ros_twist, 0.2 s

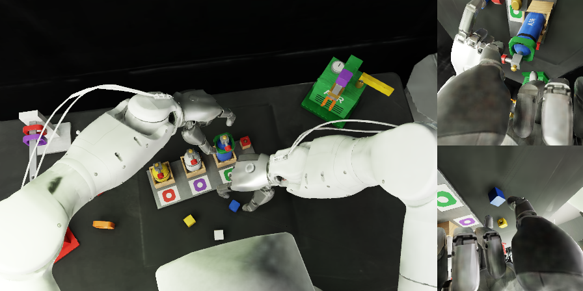R 357 -57 47, -18 18 -97, -70 -72 0, 41, tips -55 -70 201, -52 -119 200, -27 -76 100, -7 -79 93, 14 -82 85. L 497 -32 145, -23 -27 -94, 79 -62 -1, 66, tips -54 58 198, -53 136 199, -26 77 98, -6 78 94, 16 80 88. Camera 170 25 1028, 32 -6 -94, -18 -98 0

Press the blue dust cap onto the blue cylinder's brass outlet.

right_twist: {linear: {x: -0.001, y: 0.005, z: -0.023}, angular: {x: 0.00, y: 0.00, z: 0.00}}
right_gripper: {position: 0.042}
right_thumb: {thumb_x: 0.000, thumb_y: 0.000, thumb_z: 0.000}
right_index: {index_x: 0.000, index_y: 0.000, index_z: 0.000}
right_middle: {middle_x: 0.000, middle_y: 0.000, middle_z: 0.000}
right_ring: {ring_x: 0.000, ring_y: 0.000, ring_z: 0.000}
right_little: {little_x: 0.000, little_y: 0.000, little_z: 0.000}
left_twist: {linear: {x: 0.000, y: 0.000, z: 0.000}, angular: {x: 0.00, y: 0.00, z: 0.00}}
left_gripper: {position: 0.069}
left_thumb: {thumb_x: 0.000, thumb_y: 0.000, thumb_z: 0.000}
left_index: {index_x: 0.000, index_y: 0.000, index_z: 0.000}
left_middle: {middle_x: 0.000, middle_y: 0.000, middle_z: 0.000}
left_ring: {ring_x: 0.000, ring_y: 0.000, ring_z: 0.000}
left_little: {little_x: 0.000, little_y: 0.000, little_z: 0.000}
